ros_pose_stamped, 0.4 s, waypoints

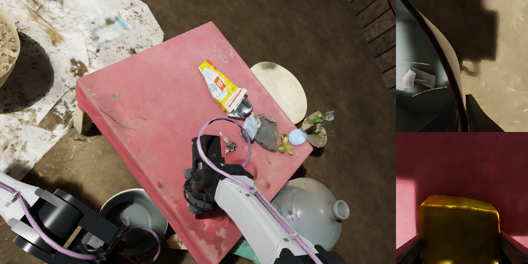R 259 -192 26, 20 -23 -95, -77 -64 -1, 60. L 38 -134 -256, 16 -30 -94, -99 -8 -14, 5. Camera 1 3 698, 52 -13 -85, 47 -78 41
right_pose: {position: {x: 0.2587, y: -0.1922, z: 0.0260}, orientation: {x: 0.895, y: -0.418, z: 0.142, w: 0.062}}
right_gripper: {position: 0.0597}
left_pose: {position: {x: 0.0382, y: -0.1345, z: -0.2562}, orientation: {x: 0.715, y: -0.677, z: 0.165, w: 0.055}}
left_gripper: {position: 0.0053}

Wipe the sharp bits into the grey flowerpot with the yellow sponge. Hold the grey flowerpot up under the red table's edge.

right_pose: {position: {x: 0.2565, y: -0.1939, z: 0.0253}, orientation: {x: 0.896, y: -0.417, z: 0.139, w: 0.070}}
right_gripper: {position: 0.0530}
left_pose: {position: {x: 0.0360, y: -0.1296, z: -0.2672}, orientation: {x: 0.722, y: -0.670, z: 0.160, w: 0.062}}
left_gripper: {position: 0.0000}
